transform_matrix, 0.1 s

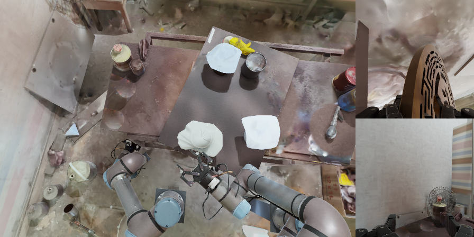R 235 258 1128, 60 80 -7, 80 -60 0, 76. L 413 639 216, 77 -25 -59, 48 83 28, 50. Camera 172 278 2103, 23 2 -97, 9 -100 0
right matrix: 0.042 0.800 0.599 0.235 0.053 -0.600 0.798 0.258 0.998 -0.002 -0.067 1.128; gripper: 0.076
left matrix: -0.421 0.481 0.769 0.413 0.500 0.831 -0.246 0.639 -0.757 0.281 -0.590 0.216; gripper: 0.050

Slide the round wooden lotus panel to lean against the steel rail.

right matrix: 0.042 0.800 0.599 0.235 0.054 -0.600 0.798 0.258 0.998 -0.001 -0.069 1.128
left matrix: -0.422 0.481 0.768 0.406 0.499 0.831 -0.246 0.641 -0.757 0.280 -0.591 0.220
